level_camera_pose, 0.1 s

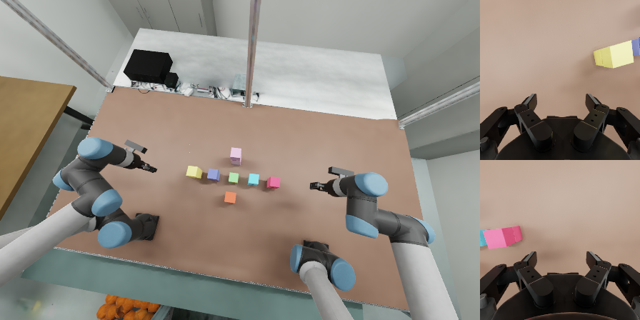R 411 718 45, 0 100 0, 97 0 -25, 85. L -492 719 165, 0 100 0, 91 0 -41, 85. Camera 959, 0 96 27, 100 0 0
R603679261500600500597500475085 L377680291500600500591500459085

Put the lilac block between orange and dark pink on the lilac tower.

done
